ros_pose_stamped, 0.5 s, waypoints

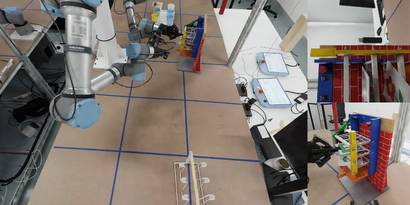R 440 -236 276, 58 65 -50, 74 -67 0, 32. L 554 29 236, 95 -31 -7, -7 2 -100, 2. Camera 403 -1124 972, -2 58 -82, 100 6 1
right_pose: {position: {x: 0.4403, y: -0.2356, z: 0.2760}, orientation: {x: -0.791, y: -0.352, z: -0.457, w: 0.205}}
right_gripper: {position: 0.0316}
left_pose: {position: {x: 0.5541, y: 0.0292, z: 0.2356}, orientation: {x: -0.430, y: 0.592, z: -0.552, w: 0.401}}
left_gripper: {position: 0.0018}

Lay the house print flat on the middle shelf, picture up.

right_pose: {position: {x: 0.4401, y: -0.2355, z: 0.2762}, orientation: {x: -0.791, y: -0.352, z: -0.457, w: 0.205}}
right_gripper: {position: 0.0320}
left_pose: {position: {x: 0.5541, y: 0.0266, z: 0.2276}, orientation: {x: -0.430, y: 0.592, z: -0.551, w: 0.401}}
left_gripper: {position: 0.0342}
